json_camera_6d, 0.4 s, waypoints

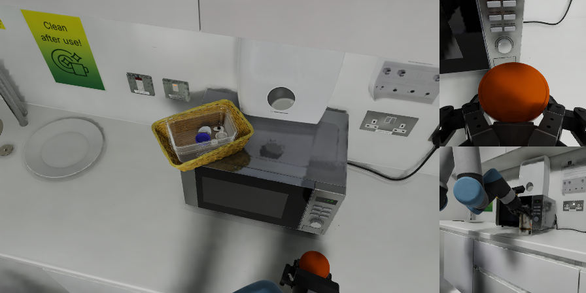R 238 318 918, 33 -25 91, 92 31 -24, 68. Camera 1025, 0 -61 -79
{"arm": {"position": [0.238, 0.318, 0.918], "rotation": [0.220, -0.918, -0.331, 0.920, 0.308, -0.244], "gripper": 0.068}}

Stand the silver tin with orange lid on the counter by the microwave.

{"arm": {"position": [0.238, 0.319, 0.918], "rotation": [0.221, -0.918, -0.329, 0.920, 0.309, -0.242], "gripper": 0.033}}
